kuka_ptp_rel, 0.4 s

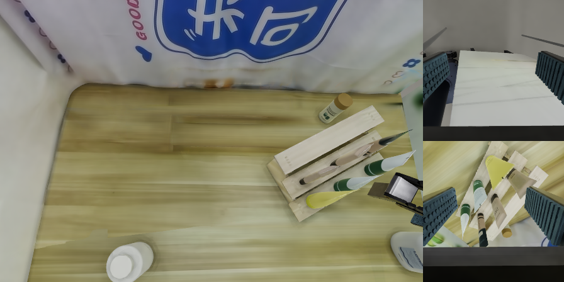R joints 14 24 -109 89 90 -99, 429 -338 278, 27 -1 -96, 59 79 16, 72. L joints -55 1 -106 77 -128 69, 296 500 473, 27 2 -96, 96 0 27, 84. Camera 427 -28 665, 32 -8 -94, -11 -99 5

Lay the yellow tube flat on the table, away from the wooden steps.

R: PTP_REL {A1 -6.94, A2 -2.08, A3 -5.80, A4 -7.64, A5 -6.86, A6 -24.17}
R: GRIP(74.3)
